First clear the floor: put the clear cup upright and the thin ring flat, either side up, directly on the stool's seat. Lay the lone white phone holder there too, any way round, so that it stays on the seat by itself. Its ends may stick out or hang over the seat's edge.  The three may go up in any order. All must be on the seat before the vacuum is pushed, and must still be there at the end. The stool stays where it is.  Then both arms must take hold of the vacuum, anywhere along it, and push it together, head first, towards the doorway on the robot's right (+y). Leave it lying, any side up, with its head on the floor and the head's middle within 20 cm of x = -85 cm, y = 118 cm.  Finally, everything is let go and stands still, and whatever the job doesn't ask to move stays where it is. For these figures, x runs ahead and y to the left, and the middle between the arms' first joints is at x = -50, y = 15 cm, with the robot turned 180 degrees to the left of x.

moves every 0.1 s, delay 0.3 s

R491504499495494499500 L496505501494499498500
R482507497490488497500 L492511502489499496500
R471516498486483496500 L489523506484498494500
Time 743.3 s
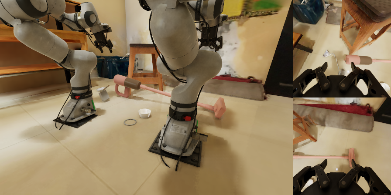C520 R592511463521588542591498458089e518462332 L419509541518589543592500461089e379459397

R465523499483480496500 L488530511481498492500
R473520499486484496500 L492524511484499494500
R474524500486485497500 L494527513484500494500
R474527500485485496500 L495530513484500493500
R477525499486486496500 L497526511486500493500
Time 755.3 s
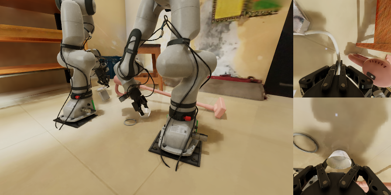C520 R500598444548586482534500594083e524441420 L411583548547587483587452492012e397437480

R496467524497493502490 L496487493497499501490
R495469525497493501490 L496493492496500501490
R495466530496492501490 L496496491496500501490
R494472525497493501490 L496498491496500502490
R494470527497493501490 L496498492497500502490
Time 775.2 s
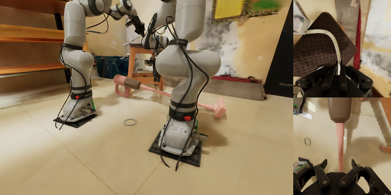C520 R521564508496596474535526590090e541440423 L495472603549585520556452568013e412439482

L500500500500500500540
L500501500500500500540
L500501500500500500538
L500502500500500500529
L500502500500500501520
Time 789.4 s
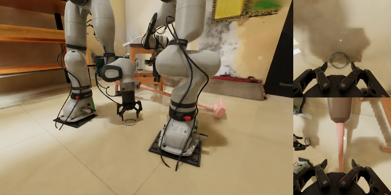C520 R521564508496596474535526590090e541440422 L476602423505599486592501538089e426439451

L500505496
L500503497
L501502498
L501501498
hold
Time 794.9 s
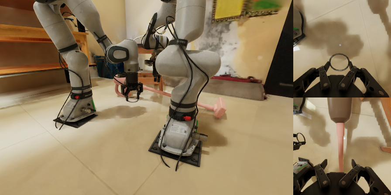C520 R521564508496596474535526590090e541440422 L478577451500600496584502554076e390436433

L497436558502495500490
L496434556501495499490
L495433554500495499490
L494432552499496498490
L494432552498496498490e509503490
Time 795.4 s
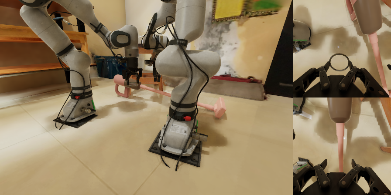C520 R521564508496596474535526590090e541440422 L477556473500600500577500563076e379440423

L493432551498496498490e513499495
L493432552498497498490
L493432552497497498490
L494433553496497498490
L494435555495497498490
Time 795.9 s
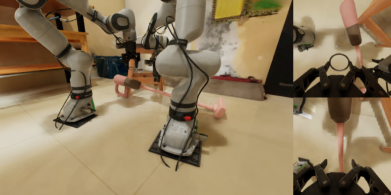C520 R521564508496596474535526590090e541440422 L475532489505600500571497570076e378443418

L495437559495497498490
L497441563495497498490
L498443567494497498490
L500448572494497499490
L501451577494498499490
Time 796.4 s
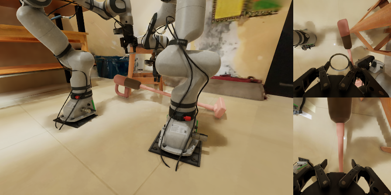C520 R521564508496596474535526590090e541440422 L472506505511599499565494576076e381442420

L501468562495499500490
L502477559495500501490
L502483556495500502490
L501482558496500502490
L499487551497501501490
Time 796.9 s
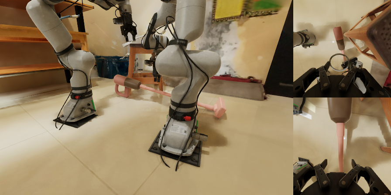C520 R521564508496596474535526590090e541440422 L472487523516599496559494580076e388436432

L499489555497500501490
L498491558497500502490
L498490563497500502490
L498494556497500502490
L499497559497500502490
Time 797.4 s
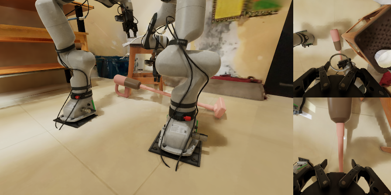C520 R521564508496596474535526590090e541440422 L473480536516598494557495582076e394433444

L500500562498500502490
L500500567498500503490
L499503558498500503490
L499506560498500503490
L500509563498500503490
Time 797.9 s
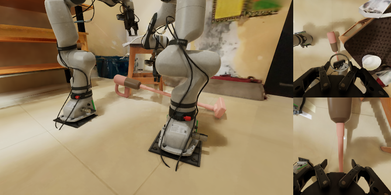C520 R521564508496596474535526590090e541440422 L474476550516598494555496584076e400433456

L499511567498499503490
L498511558498499503490
L498517557498499503490
L498521554498499503490
L497523551499498503490
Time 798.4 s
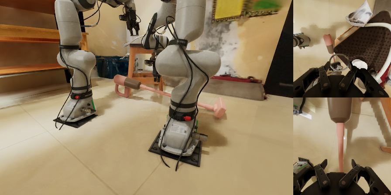C520 R521564508496596474535526590090e541440422 L476475565515599494553497585076e406435470

L496520542499499503490
L494523533499499503490
L493525526499499503490
L492526522
L492526520
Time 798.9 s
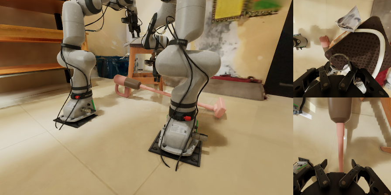C520 R521564508496596474535526590090e541440422 L478478576514599494552498585076e410438481

L492525520
L492526519
L492526519
L492527518
L491528518
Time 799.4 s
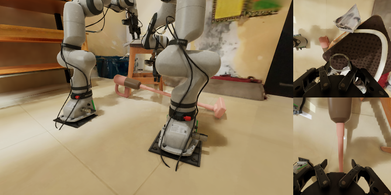C520 R521564508496596474535526590090e541440422 L478481577513599492552500586076e411439483

L491525517
L491522516
L490519516
L490517516
L490516516
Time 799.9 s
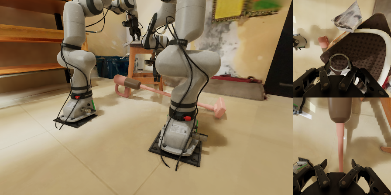C520 R521564508496596474535526590090e541440422 L478485578513599492551500586076e411439483

L490516516
L490516516
L490516516
L490516516
L491515514
L494511511
L497506507
L499503504
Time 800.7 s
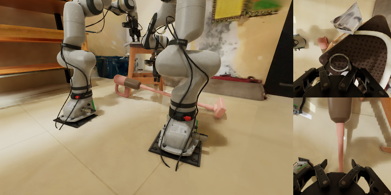C520 R521564508496596474535526590090e541440422 L477487580512599493550500586076e411439483

L500501503
L500501503
L500501503
L500501503
L500501503
L500501502
L500501502
hold
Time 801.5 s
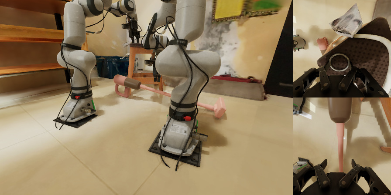C520 R521564508496596474535526590090e541440422 L476489581512599493550500586076e411440484

hold
hold
L500500501500500500514
L500499501500500499513
L500499501500500499513
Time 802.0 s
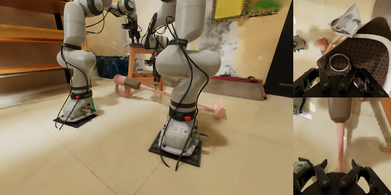C520 R521564508496596474535526590090e541440422 L476489582512599493551500586076e411440484

hold
hold
hold
hold
hold
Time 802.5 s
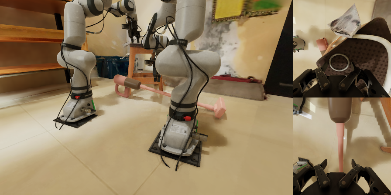C520 R521564508496596474535526590090e541440422 L476489582512599493551500586089e411440483

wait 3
L500486497
L499473496
L497467482501500500500
L496466469501499501500
L496473464501498501500
L498482453502498501500
L498492446503497502500
L498500440504497502500
L498503453504497502500
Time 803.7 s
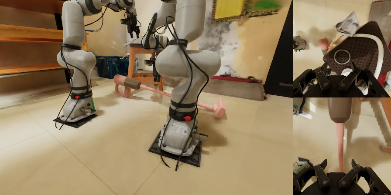C520 R521564508496596474535526590090e541440422 L475479578513599496552496585089e409438479

L496507453504496502500
L495511452505496503500
L495514448505496503500
L495512458505497503500
L493516458505497503500
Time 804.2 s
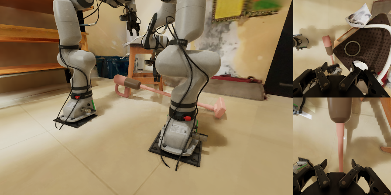C520 R521564508496596474535526590090e541440422 L476477562513599499552494585089e404434465

L492520459504496503500
L491526455504496503500
L493521464504497503500
L492526466503497502500
L491531468502497502500
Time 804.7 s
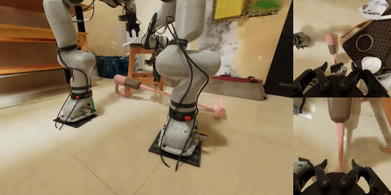C520 R521564508496596474535526590090e541440422 L476481548511599502551492585089e399433451

L490538467502496502500
L493530473501496501500
L493533476501496501500
L493536478500496500500
L493543478499496500500
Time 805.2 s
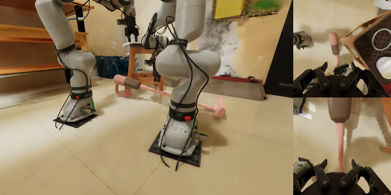C520 R521564508496596474535526590090e541440422 L474491538508600504551493586089e394434442

L495534481499496499500
L495536483499496499500
L494537485499496499500
L493542486499496499500
L495533487499497499500
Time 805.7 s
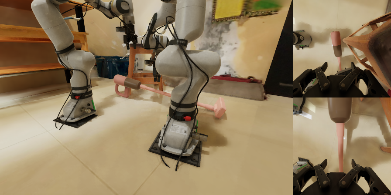C520 R521564508496596474535526590090e541440422 L471504533507600502550494587089e392435437

L495535489499497499500
L495536490499497499500
L494542491499496499500
L495532492499497499500
L495535493499497498500
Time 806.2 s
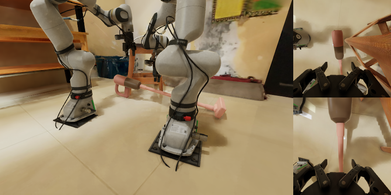C520 R521564508496596474535526590090e541440422 L468518531507600500547496588089e391435436

L495537496498497498500
L494543497498497498500
L495534498498498499500
L496532498498498499500
L498528499
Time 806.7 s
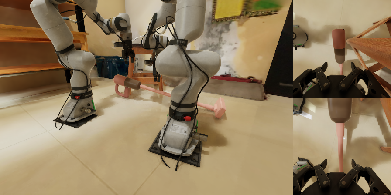C520 R521564508496596474535526590090e541440422 L466532530508600500545497589089e391435436

L498526500
L498524499499499498500
L499518499
L499515499
L500512499
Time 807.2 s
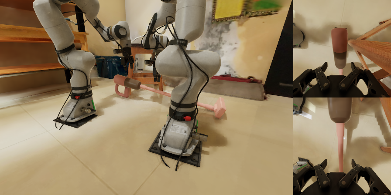C520 R521564508496596474535526590090e541440422 L464544530508600498543498590089e393434440

L501511499499499499500
L501510499
L501510499
L501510499
L501510499
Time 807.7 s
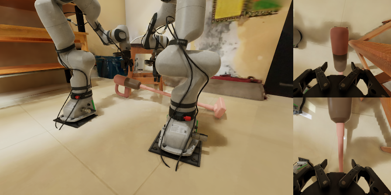C520 R521564508496596474535526590090e541440422 L463549530509600498542498591089e394434442

L501507499
L501504498
L501501498
L501500498
hold
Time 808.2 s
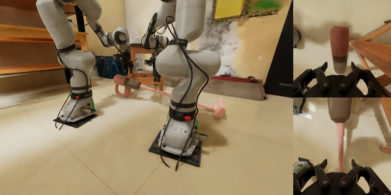C520 R521564508496596474535526590090e541440422 L463553530509600498541499591089e395433444

hold
hold
hold
hold
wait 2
R500503500 L500502500
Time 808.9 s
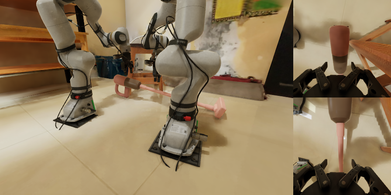C520 R521564508496596474535526590090e541440422 L463553530510599497541499591089e395433444

R500506499 L500505500
R500509498 L500508499
R500511498 L501510499
R499513498 L502511499
R499513499 L503512499
R499513499 L504513499
